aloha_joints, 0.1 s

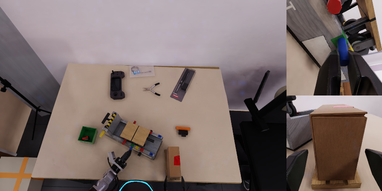R joints 16 -57 59 -10 -1 -53 -69, 156 -175 62, 100 3 2, 3 -100 0, 78. L joints -6 45 -35 -17 -102 -8 -7, 278 68 65, 82 -57 -8, -13 -32 94, 12. Camera 67 -24 1099, 48 3 -88, 5 -100 -1
[-0.110, 0.777, -0.605, -0.301, -1.781, -0.133, -0.121, 0.14, 0.275, -0.988, 1.028, -0.174, -0.009, -0.931, -1.209, 0.95]

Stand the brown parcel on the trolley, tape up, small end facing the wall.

[-0.110, 0.777, -0.605, -0.301, -1.781, -0.133, -0.121, 0.00, 0.168, -1.002, 1.045, -0.183, 0.135, -0.884, -1.140, 0.96]
